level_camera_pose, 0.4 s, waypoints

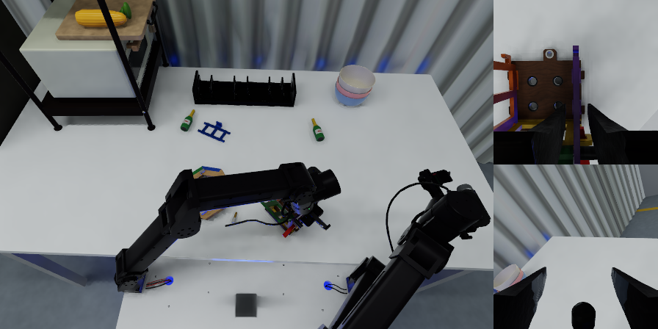R 486 577 327, 68 23 70, 54 49 -69, 69. L 172 765 350, 23 96 18, 64 -1 -77, 23. Camera 853, 1 83 56, 100 -1 0
R622644332568523570554549431069 L543691337523596518564499423023

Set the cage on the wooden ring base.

R622644332568523569553549431070 L543694338523596518564499423023
